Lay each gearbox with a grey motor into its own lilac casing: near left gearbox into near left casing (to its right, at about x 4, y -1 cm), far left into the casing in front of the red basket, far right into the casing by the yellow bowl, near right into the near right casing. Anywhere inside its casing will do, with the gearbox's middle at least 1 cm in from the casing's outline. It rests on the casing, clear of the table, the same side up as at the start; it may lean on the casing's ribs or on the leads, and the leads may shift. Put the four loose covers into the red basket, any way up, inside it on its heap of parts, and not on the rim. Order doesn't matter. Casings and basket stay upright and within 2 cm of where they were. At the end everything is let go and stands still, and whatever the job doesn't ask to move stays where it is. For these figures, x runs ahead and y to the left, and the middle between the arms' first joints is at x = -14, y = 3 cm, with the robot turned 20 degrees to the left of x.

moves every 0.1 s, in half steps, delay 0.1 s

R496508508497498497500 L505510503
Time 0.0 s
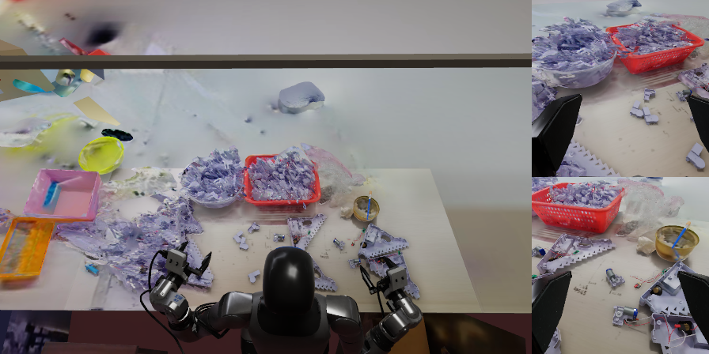C557 R582737319468525591595502532082e564745257 L445720327541529587591496459082e441739273

R493516517492496494500 L513518507496498501500
R488522523489494493500 L516524510
R486522523489492491500e517486493 L518524511495498504500
R486522523489492491500e518486492 L516526510
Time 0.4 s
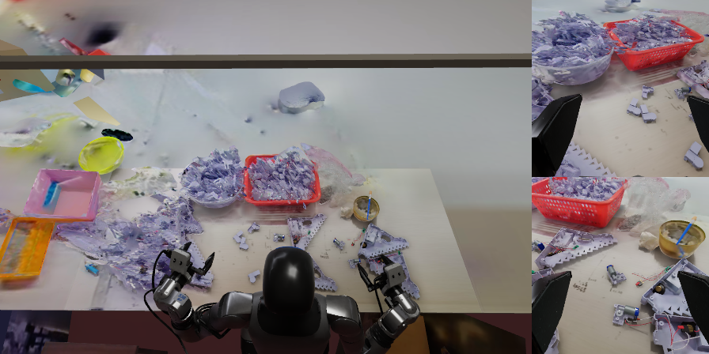C557 R581740322467530590594502534082e565744258 L448724328541531586591495459082e442741273

R486518521489490491491 L516526512495498506500e509506489
R488516521489490493491 L516526512494496506500e507504487
R491518518489492491494 L525524511493500504500
R492520515487494492500 L525524511493500504500
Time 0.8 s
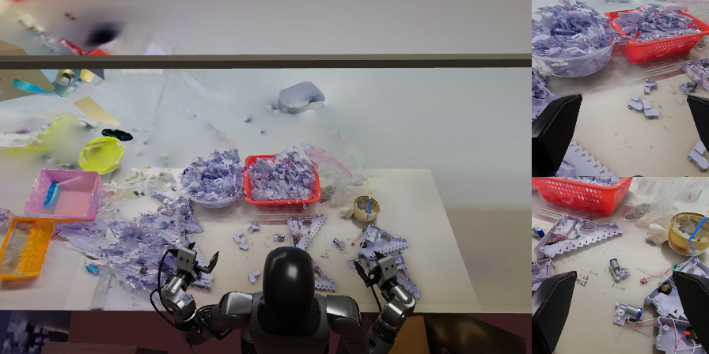C557 R578743325464538585592500540074e569742257 L450728330538535586592496461082e444743272

R492516513489494493500 L519524509492498502500
R492514515489492493494 L518524509493498504492
R492514515489492491494 L518526509493498504492
R494516514487494492500 L518528509491496505500e505502494
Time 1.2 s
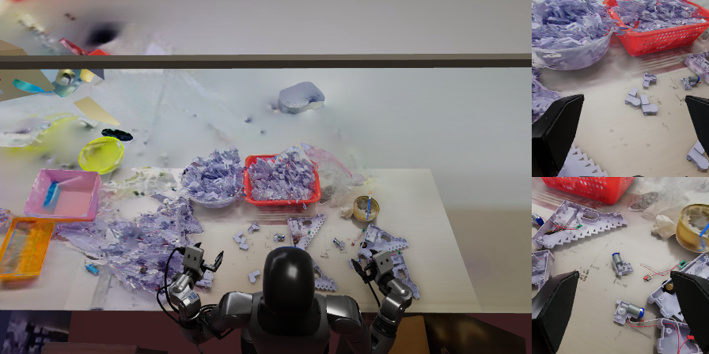C557 R577746328462545581590499544069e571741259 L453733331536540585593496463077e445744273

R495516512487494492500 L520528510491498505500
R495512512489494493500 L523524507493500504500
R495512512489494491494 L524522509493500504500
R496514514489494491494 L524522509493500504500
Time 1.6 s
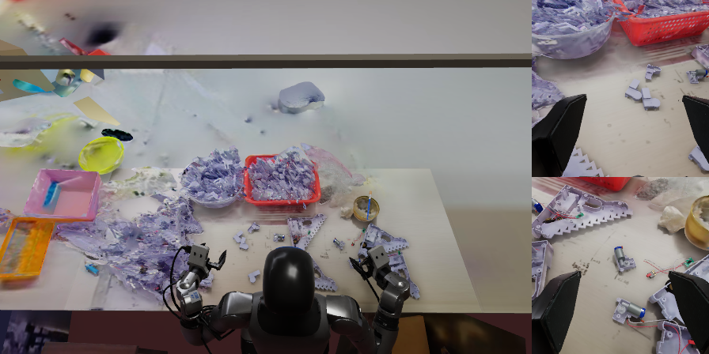C557 R575748330460553575588498548066e575739262 L455737333532545583594496466075e445744272

R496514514486492490500 L526526509491500505500
R496514514486492490500 L526528509492500507500
R497512511489496493500 L523520507494500506500
R497512511489496493494 L521520508494500506492
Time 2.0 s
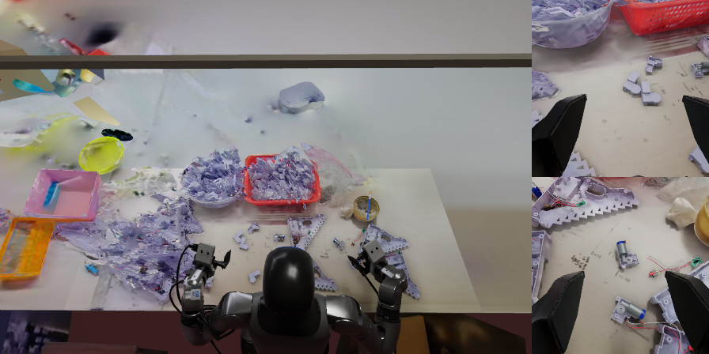C557 R574750332460561569585497552062e579737265 L458742335529551581595496469075e445744272

R498512513489494491494 L521522508491500505492
R499512515488494489500 L523528507489500506500
R499514515488494489500 L525530507489500504500
R499512511489496493500 L521522506492500502500
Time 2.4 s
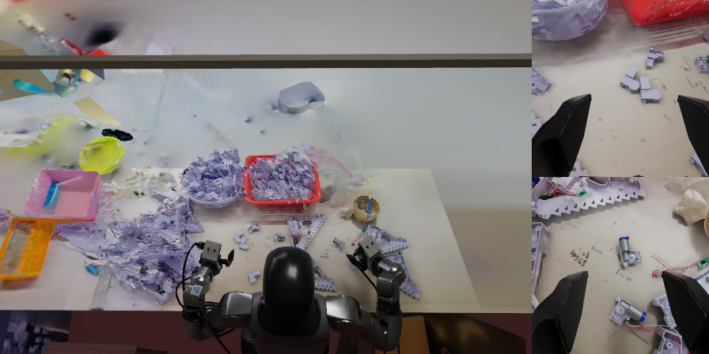C557 R573753334460567562583497556057e581736268 L461746336526556579595498470067e445745275

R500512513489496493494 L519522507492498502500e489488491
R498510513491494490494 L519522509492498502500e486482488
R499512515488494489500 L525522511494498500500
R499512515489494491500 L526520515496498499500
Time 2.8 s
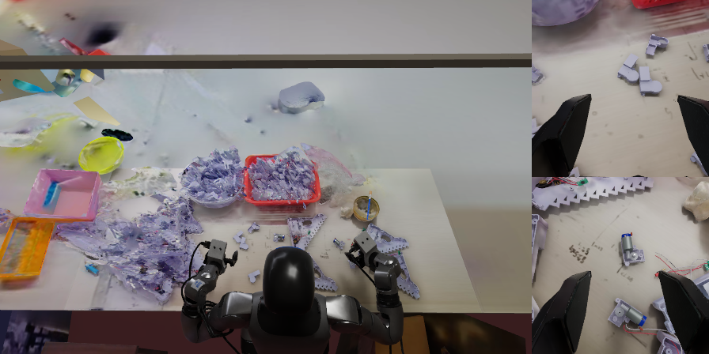C557 R572755336460573556580498560052e584734272 L464751337522562575596500472067e444743274

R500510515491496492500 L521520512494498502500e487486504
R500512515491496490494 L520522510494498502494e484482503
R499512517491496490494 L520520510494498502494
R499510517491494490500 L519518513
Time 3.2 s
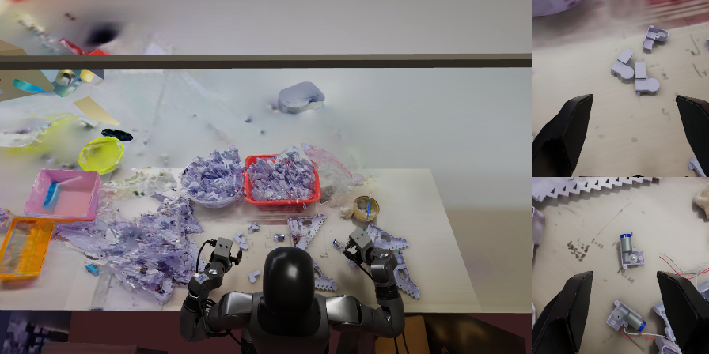C557 R571758338461578549577499563048e585732277 L467756339520566572596500473063e442741275

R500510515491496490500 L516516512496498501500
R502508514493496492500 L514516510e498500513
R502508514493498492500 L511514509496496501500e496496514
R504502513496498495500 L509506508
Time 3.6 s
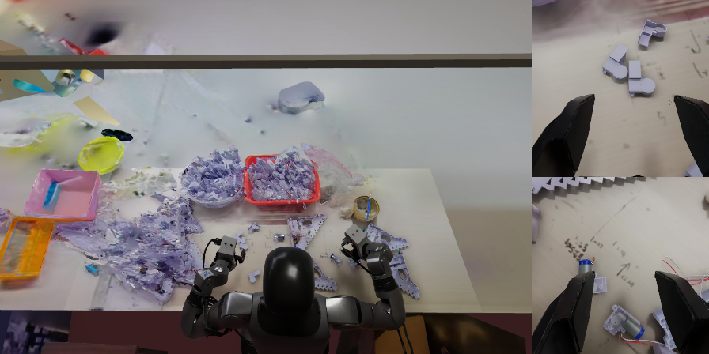C557 R569760340463583542575500566046e586730282 L470759340519569570596500474062e442742278

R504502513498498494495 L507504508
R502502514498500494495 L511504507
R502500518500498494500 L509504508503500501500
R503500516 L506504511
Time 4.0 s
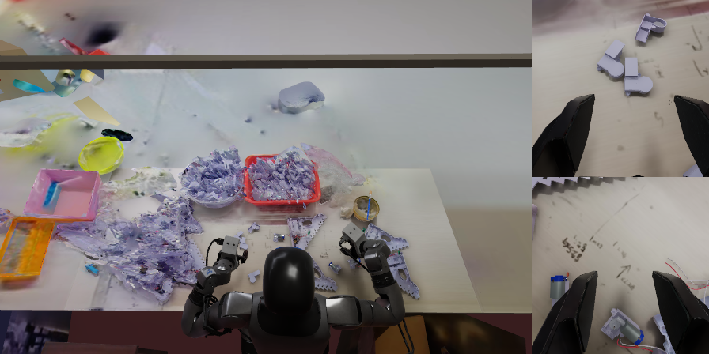C557 R569762342463585538573501568042e586730284 L471761340519570569597499475062e442742279

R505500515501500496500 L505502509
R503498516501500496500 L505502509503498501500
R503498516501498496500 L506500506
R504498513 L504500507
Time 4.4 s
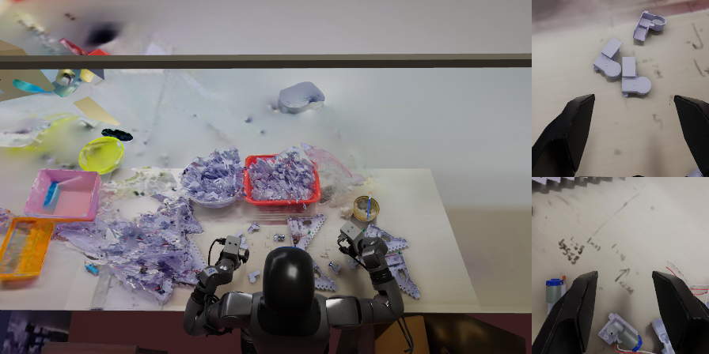C557 R568764343464586536573502569042e586730287 L472763341518571569597500475062e443743280

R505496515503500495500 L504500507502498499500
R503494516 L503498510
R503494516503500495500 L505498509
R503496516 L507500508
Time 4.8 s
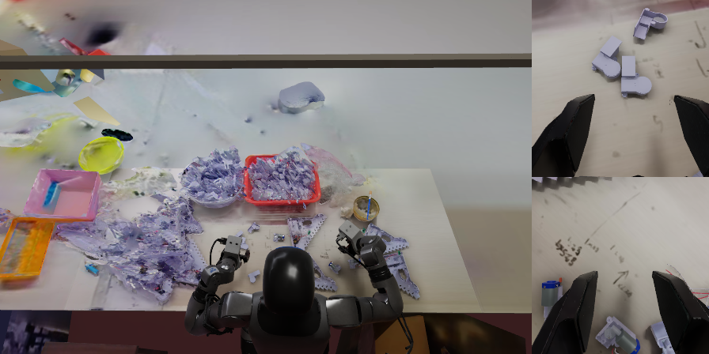C557 R568765344465587534572501569042e586729288 L473764341517571568597500475062e444744280

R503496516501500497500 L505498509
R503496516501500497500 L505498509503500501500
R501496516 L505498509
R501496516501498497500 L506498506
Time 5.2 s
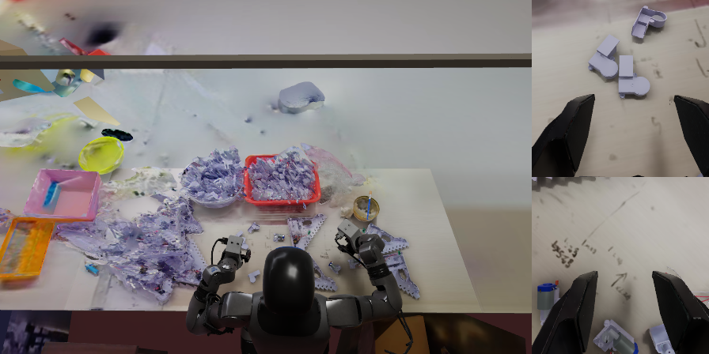C557 R568766345466588533572502570042e586729290 L473765342517572568597500475062e445745281

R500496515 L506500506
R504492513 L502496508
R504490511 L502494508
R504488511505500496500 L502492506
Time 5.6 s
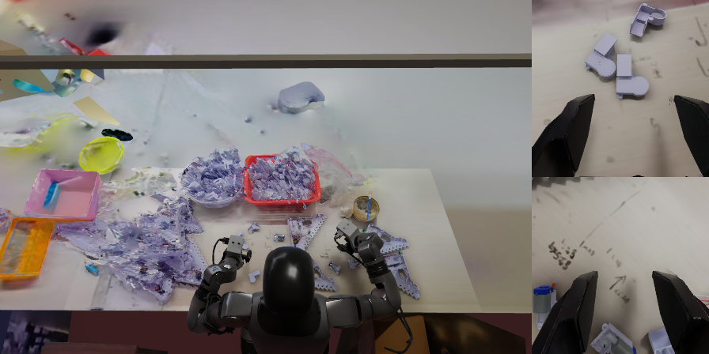C557 R567767345466589531571502570042e585729291 L474766342517572567597500476062e445745281

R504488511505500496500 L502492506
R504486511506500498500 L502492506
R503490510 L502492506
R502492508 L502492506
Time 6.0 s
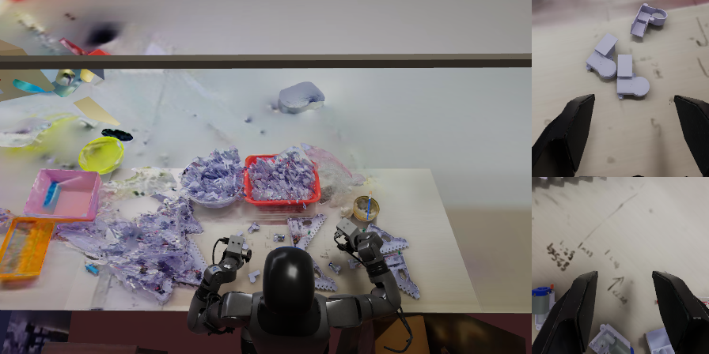C557 R568766346467589532571501570042e585729292 L474766342516572568597501476062e445745281

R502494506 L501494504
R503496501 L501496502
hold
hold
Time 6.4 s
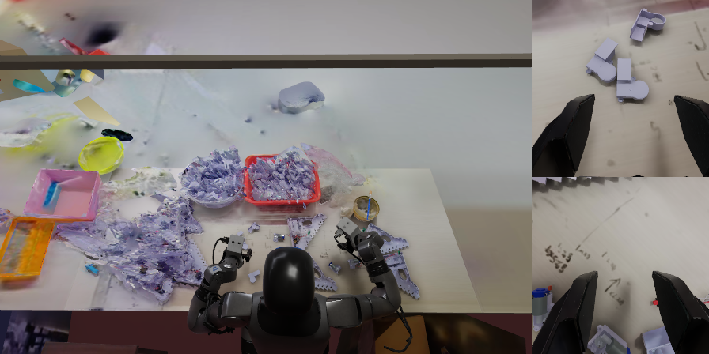C557 R568765347467588533571500570042e585729292 L474766343517571569597501476062e445745282

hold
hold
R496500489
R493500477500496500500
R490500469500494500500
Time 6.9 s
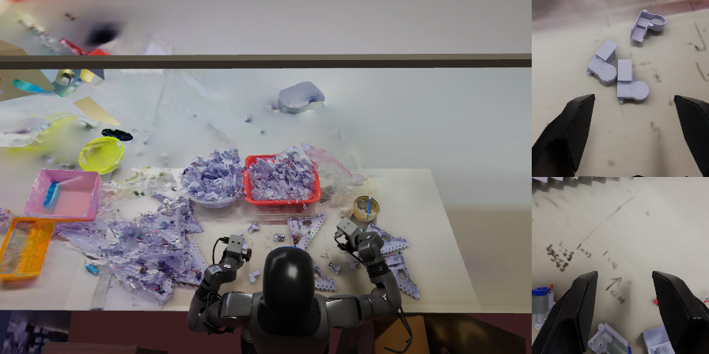C557 R568765346467589533571500571042e585729291 L474765343517571569597501476062e445745281

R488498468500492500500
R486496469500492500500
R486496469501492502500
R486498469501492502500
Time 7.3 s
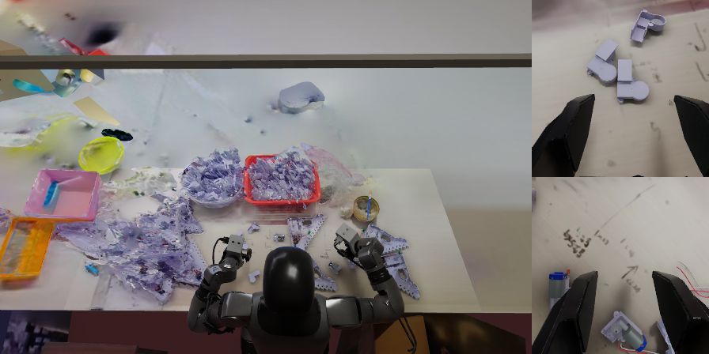C557 R566765340467589531568499573042e586729286 L474765343517571569597501476062e445745281

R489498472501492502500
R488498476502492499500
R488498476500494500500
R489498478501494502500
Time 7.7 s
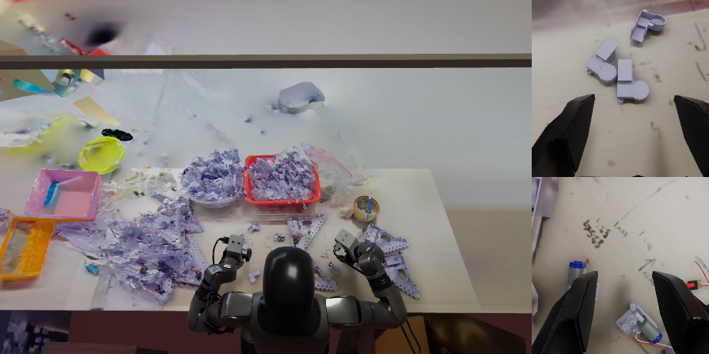C557 R565765335466589530565499576042e587729282 L474765343517571569597501476062e445745281

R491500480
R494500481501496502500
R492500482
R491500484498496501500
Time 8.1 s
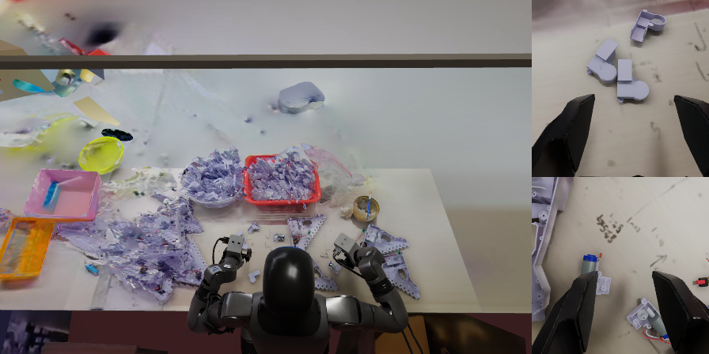C557 R564765332465589530563499578042e587729279 L474765343517571569597501476062e445745281

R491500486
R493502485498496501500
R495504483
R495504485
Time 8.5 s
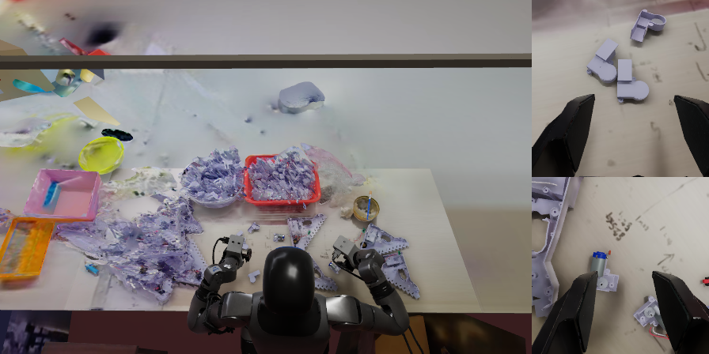C557 R563765330465589529561498579042e587729278 L474765343517571569597501476062e445745281

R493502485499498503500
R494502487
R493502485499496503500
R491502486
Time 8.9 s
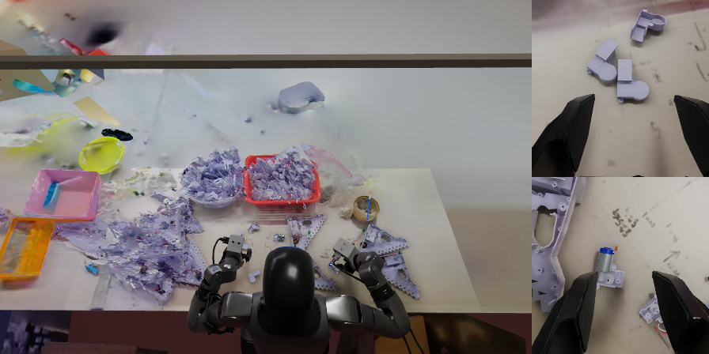C557 R563765328465589529560498580042e587729276 L474765343517571569597501476062e445745281

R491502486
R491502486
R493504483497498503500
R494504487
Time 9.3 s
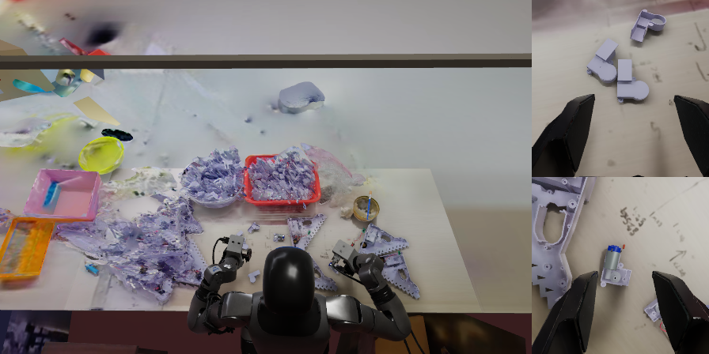C557 R562765326464589529559498581042e587728274 L474765343517571569597501476062e445745281

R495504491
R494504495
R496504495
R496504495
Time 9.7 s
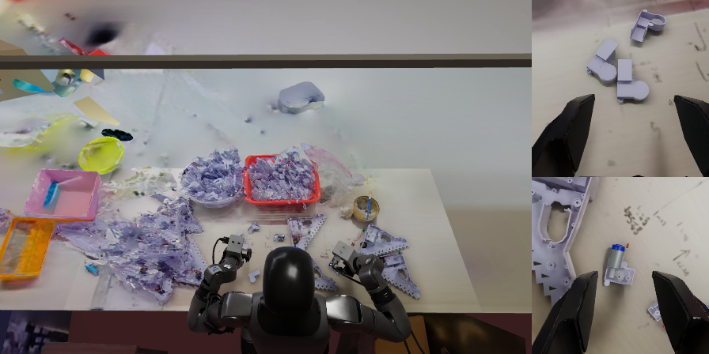C557 R562765326463589528559498581042e587728274 L474765343517571569597501476062e445745281

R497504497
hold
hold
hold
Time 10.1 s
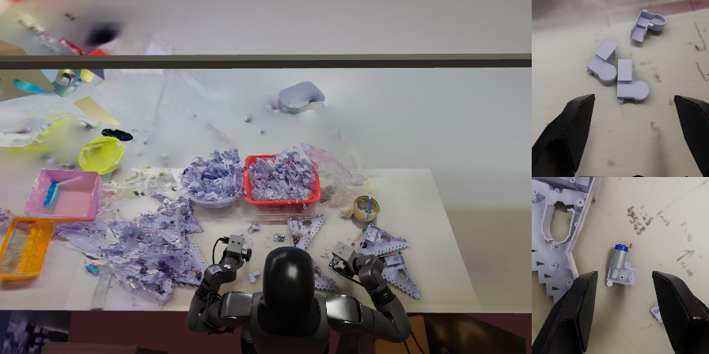C557 R561765325463589527558499581042e587729273 L474765343517571569597501476062e445745282

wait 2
R495510504 L502508508
R488518508 L505518515
R484526509 L504524520
R490522507499498498500 L503522516
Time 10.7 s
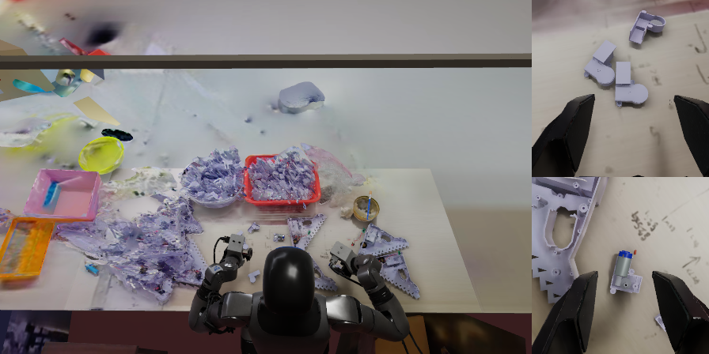C557 R559767326461588527558501582042e586730274 L475767344517571569597500476062e446746282

R494524506 L502522514
R494528506 L502526514
R494524506 L501522510
R495520504 L501518508
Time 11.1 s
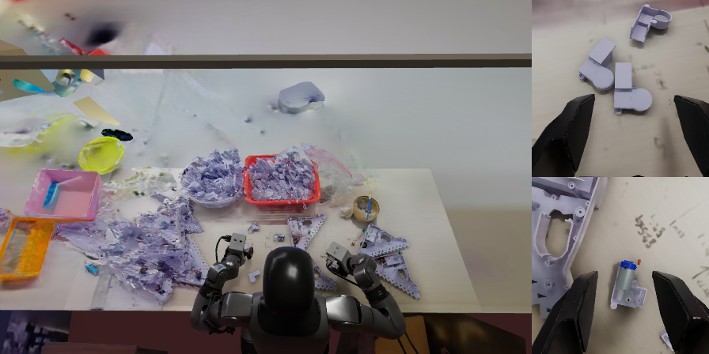C557 R557771327461588526557501582042e585732276 L475771346517571568597500476062e447747283

R497518505 L502516506
R499516504 L502516506
R499514504 L501514504
R499508504 L501510502
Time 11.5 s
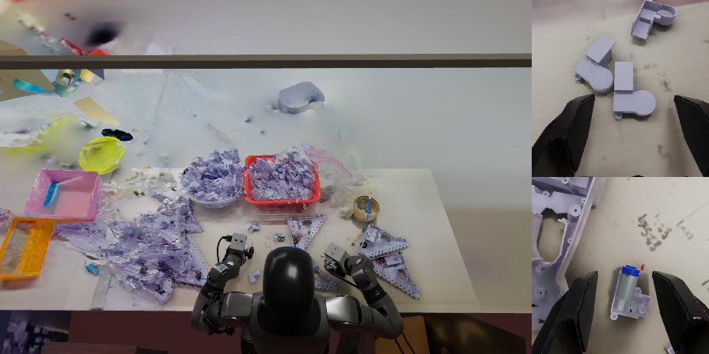C557 R557774327461589526557501582042e584733276 L476774347517571569597501476062e447747282

R499506503 L501508502
L501506502
hold
R503500501502500499460 L500502500500502500460
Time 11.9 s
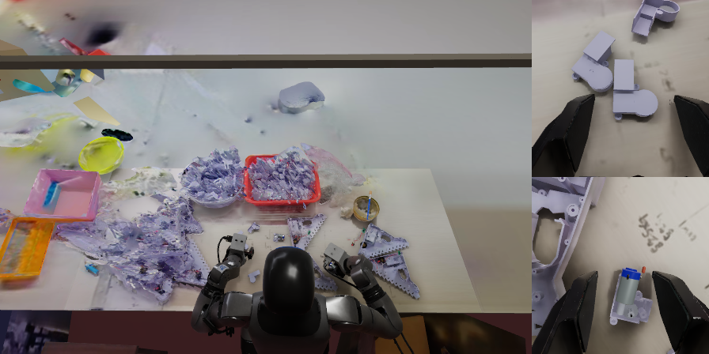C557 R556775327461589526557501582042e584734276 L476775348517571568597501476062e447747282

R503500501502500499460 L500500500498502501460
R503500501502500499473 L500500500499500503460
R503500501499500498489 L500500500501500502469
R503500501500500500489 L500500500500500500470
